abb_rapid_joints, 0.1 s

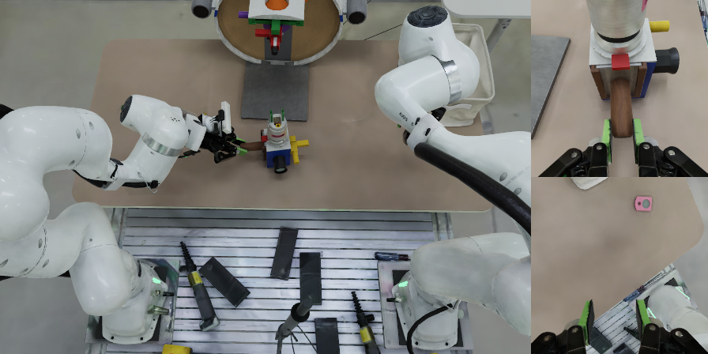R joints 10 -34 10 -138 -4 97 53, 332 -315 223, -6 -21 -98, -54 -82 20, 47. L joints -63 -20 34 -158 -75 153 121, 351 109 70, 8 -74 -67, -99 -10 -1, 24. Camera -245 18 1165, 42 2 -91, 2 -100 -1
T_ROB_R: MoveAbsJ [9.9,-33.7,10.2,-137.6,-3.8,97.0,52.7], vmax, fine, tool0;
T_ROB_R: g_MoveTo 47.1;
T_ROB_L: MoveAbsJ [-63.3,-20.1,33.8,-158.1,-74.6,152.8,121.2], vmax, fine, tool0;
T_ROB_L: g_MoveTo 24.2;

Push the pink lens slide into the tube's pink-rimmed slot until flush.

T_ROB_R: MoveAbsJ [7.3,-33.3,10.7,-139.2,-3.9,99.0,59.8], vmax, fine, tool0;
T_ROB_R: g_MoveTo 47.7;
T_ROB_L: g_MoveTo 0.0;
